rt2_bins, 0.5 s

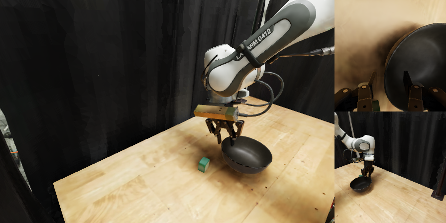R 557 71 63, -27 -7 -96, -92 -26 28, 47. Camera 262 568 481, 71 -52 -48, -58 -82 2

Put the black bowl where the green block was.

0 128 128 128 127 129 128 255
